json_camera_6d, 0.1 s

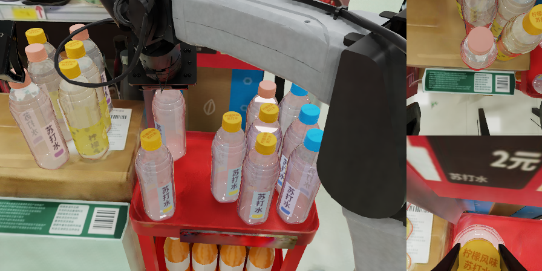R -64 -97 596, -3 12 99, 100 -1 3, 30. L -284 -77 429, -1 30 95, 100 -1 1, 98. Camera 551, 1 -72 -70
{"right": {"position": [-0.064, -0.097, 0.596], "rotation": [-0.011, -0.992, 0.122, 0.999, -0.007, 0.034], "gripper": 0.030}, "left": {"position": [-0.284, -0.077, 0.429], "rotation": [-0.017, -0.953, 0.304, 1.000, -0.014, 0.014], "gripper": 0.098}}

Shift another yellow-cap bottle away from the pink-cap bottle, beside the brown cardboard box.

{"right": {"position": [-0.067, -0.101, 0.600], "rotation": [0.013, -0.996, 0.088, 1.000, 0.015, 0.023], "gripper": 0.018}, "left": {"position": [-0.284, -0.077, 0.429], "rotation": [-0.017, -0.953, 0.304, 1.000, -0.014, 0.014], "gripper": 0.098}}
